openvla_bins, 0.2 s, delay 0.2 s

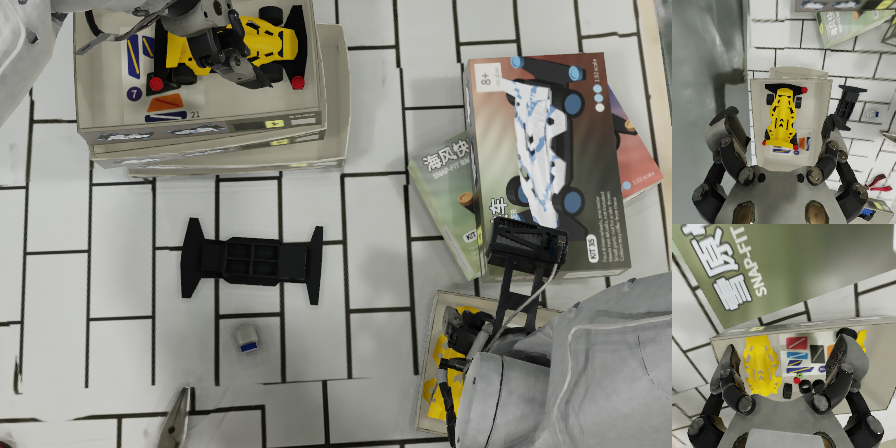R 174 104 914, 12 -18 98, 97 21 -8, 119. L -73 -180 797, 44 5 90, 12 99 -12, 106. Camera 940, 0 -22 -97

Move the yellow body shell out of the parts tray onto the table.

128 129 133 128 128 128 255 128 128 128 128 128 128 224
